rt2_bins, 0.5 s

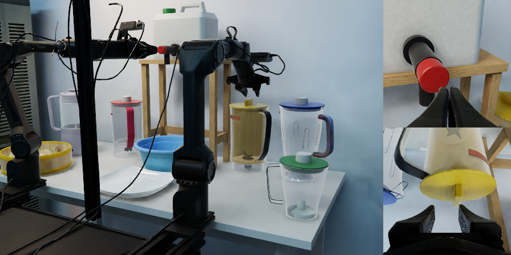R 478 -275 289, 76 5 -64, -7 100 0, 36. L 311 17 436, 94 -34 0, -34 -94 0, 0. Camera -817 -725 421, 87 46 -18, 47 -88 -1

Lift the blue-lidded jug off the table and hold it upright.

0 106 90 128 122 138 129 160 128 128 128 128 128 128 255
